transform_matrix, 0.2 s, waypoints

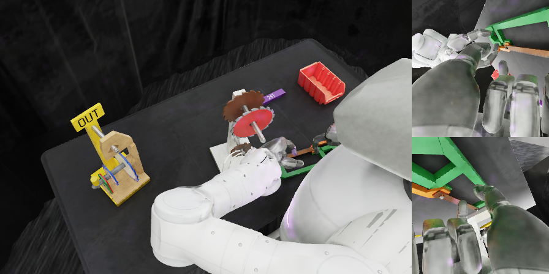R 266 -228 44, 8 34 -94, -100 3 -7, 24, tips -44 -79 197, -42 -109 197, -24 -78 98, -3 -82 92, 18 -87 80. L 293 -126 93, -42 -62 -66, 90 -36 -23, 27, tips -44 75 196, -44 110 197, -25 75 101, -5 78 96, 15 81 86. Camera 65 416 960, 44 -35 -83, -61 -80 1
right matrix: -0.004 -0.997 0.075 0.266 -0.940 0.030 0.340 -0.228 -0.341 -0.069 -0.937 0.044; gripper: 0.024; thumb: -0.044 -0.079 0.197; index: -0.042 -0.109 0.197; middle: -0.024 -0.078 0.098; ring: -0.003 -0.082 0.092; little: 0.018 -0.087 0.080
left matrix: 0.097 0.904 -0.417 0.293 0.695 -0.362 -0.622 -0.126 -0.713 -0.229 -0.663 0.093; gripper: 0.027; thumb: -0.044 0.075 0.196; index: -0.044 0.110 0.197; middle: -0.025 0.075 0.101; ring: -0.005 0.078 0.096; little: 0.015 0.081 0.086

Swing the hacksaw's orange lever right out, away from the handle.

right matrix: 0.239 -0.971 0.012 0.284 -0.948 -0.231 0.220 -0.252 -0.211 -0.063 -0.976 0.051; gripper: 0.026; thumb: -0.043 -0.080 0.197
left matrix: 0.226 0.862 -0.455 0.276 0.714 -0.464 -0.524 -0.171 -0.663 -0.206 -0.720 0.061; gripper: 0.026
